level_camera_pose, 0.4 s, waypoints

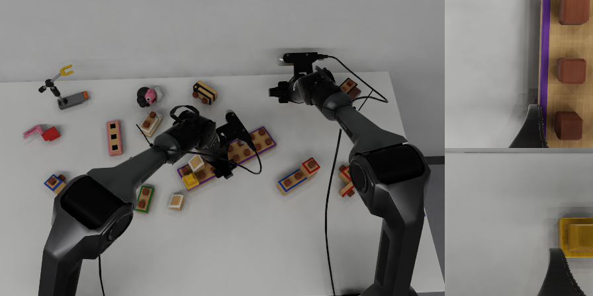R 188 801 543, -3 86 50, 100 0 6, 41. L 2 831 364, 23 96 12, 48 0 -88, 63. Camera 853, 0 90 43, 100 -1 0
R547700386497586550600500506041 L501708341523596512548500412063

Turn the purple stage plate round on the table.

R547700386497587550600500506040 L501708339525597507533498406052
